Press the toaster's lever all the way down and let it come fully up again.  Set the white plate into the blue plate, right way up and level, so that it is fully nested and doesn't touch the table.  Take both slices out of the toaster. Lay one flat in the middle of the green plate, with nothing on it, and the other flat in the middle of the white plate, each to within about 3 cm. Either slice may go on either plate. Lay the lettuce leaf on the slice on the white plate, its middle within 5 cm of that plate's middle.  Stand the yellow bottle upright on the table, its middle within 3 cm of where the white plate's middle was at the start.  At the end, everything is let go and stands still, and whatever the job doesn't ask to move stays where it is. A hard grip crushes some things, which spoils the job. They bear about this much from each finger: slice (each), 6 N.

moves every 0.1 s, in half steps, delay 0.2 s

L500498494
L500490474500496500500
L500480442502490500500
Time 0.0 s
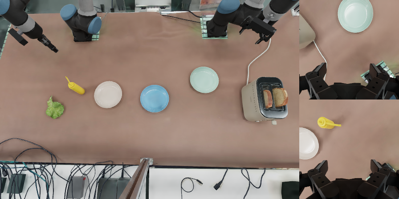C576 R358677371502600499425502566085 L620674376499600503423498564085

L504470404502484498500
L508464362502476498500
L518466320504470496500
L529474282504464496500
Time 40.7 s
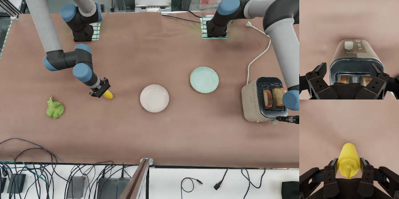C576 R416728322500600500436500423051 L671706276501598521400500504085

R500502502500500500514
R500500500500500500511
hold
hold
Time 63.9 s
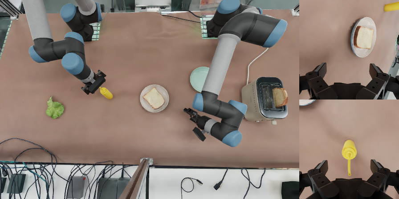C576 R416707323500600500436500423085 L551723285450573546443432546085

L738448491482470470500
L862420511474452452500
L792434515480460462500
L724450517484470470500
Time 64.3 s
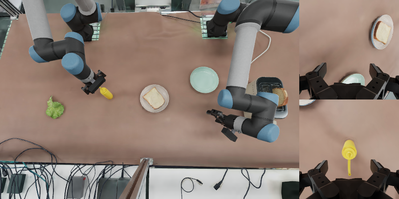C576 R416707323500600500436500423085 L582716281456583533429445543085

L796432549482456460500
L728448543486466468500
L818426583482450456500
L750442571486460464500
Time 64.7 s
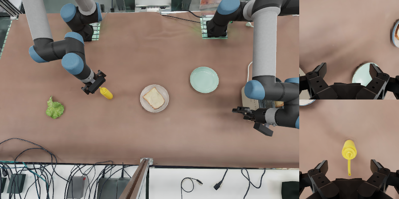C576 R416707323500600500436500423085 L616708283465591520415460534085

L790430603484452458500
L716446583488462468500
L722444599488460466500
L682452590490466470500
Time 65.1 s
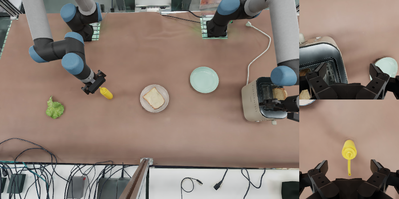C576 R416707323500600500436500423085 L645702290476597510406474522085

L632466570492476478500
L584478548494484486500
L546488528498492492500
L522494514498496496500
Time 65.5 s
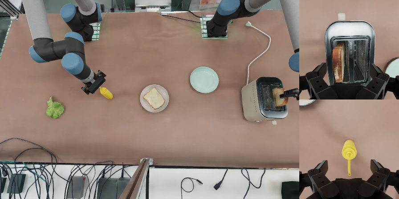C576 R416707323500600500436500423085 L670695301488599502401488508085

L510498508
L504500504
hold
hold
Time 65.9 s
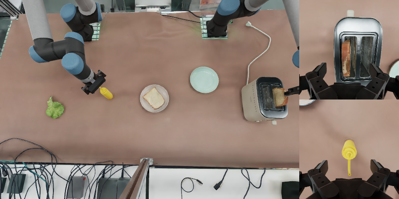C576 R416707323500600500436500423085 L676694304491600501401491505085

hold
hold
hold
L498512500500500500473
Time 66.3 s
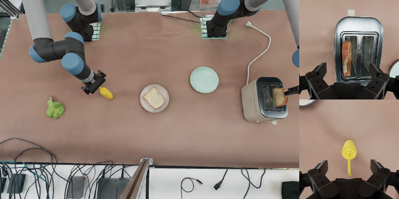C576 R416707323500600500436500423085 L676694305492600500400492504085

L498524500500500500473
L498536500500500500473
L498544500
L498538498502500500481
